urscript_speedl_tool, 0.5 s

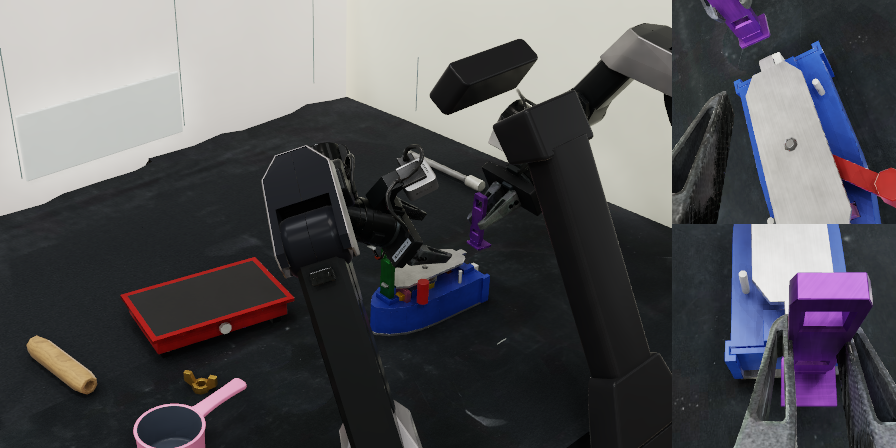R 216 725 1313, -74 46 -49, -56 -2 83, 22. L 129 686 1195, 76 43 48, 37 31 -88, 78. Camera 843, 0 49 87, 100 0 0

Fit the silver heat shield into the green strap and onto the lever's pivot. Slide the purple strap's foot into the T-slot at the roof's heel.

speedl(in_tool([-0.020, -0.008, 0.025, 0.07, -0.06, -0.04]), a=5) # right
rq_move(238) # right
speedl(in_tool([-0.014, 0.027, -0.020, 0.00, 0.20, 0.18]), a=5) # left
rq_move(40) # left
